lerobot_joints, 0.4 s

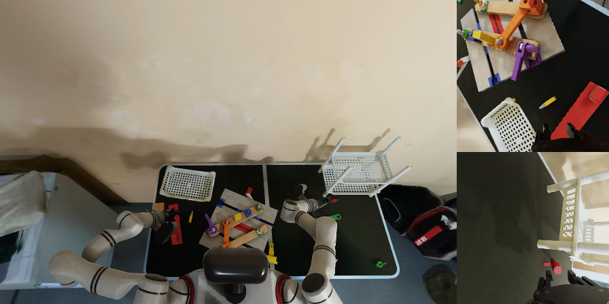R joints 48 97 -151 -49 -161 -78 -142, 422 -491 59, 30 -76 -58, 21 -54 82, 31. L joints -17 -48 123 111 94 46 -78, 320 266 151, 32 -30 -90, -63 64 -44, 33. Camera -12 21 1329, 50 0 -87, 0 -100 0
{"right_j1.pos": 47.6, "right_j2.pos": 96.9, "right_j3.pos": -151.5, "right_j4.pos": -48.6, "right_j5.pos": -160.9, "right_j6.pos": -77.5, "right_j7.pos": -141.9, "right_grip.pos": 49, "left_j1.pos": -16.9, "left_j2.pos": -47.9, "left_j3.pos": 122.9, "left_j4.pos": 111.4, "left_j5.pos": 94.5, "left_j6.pos": 45.5, "left_j7.pos": -78.4, "left_grip.pos": 53}

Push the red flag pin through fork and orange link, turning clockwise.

{"right_j1.pos": 48.0, "right_j2.pos": 96.9, "right_j3.pos": -151.9, "right_j4.pos": -48.0, "right_j5.pos": -160.4, "right_j6.pos": -77.2, "right_j7.pos": -141.8, "right_grip.pos": 50, "left_j1.pos": -17.0, "left_j2.pos": -47.9, "left_j3.pos": 122.9, "left_j4.pos": 111.3, "left_j5.pos": 94.9, "left_j6.pos": 45.5, "left_j7.pos": -79.2, "left_grip.pos": 54}
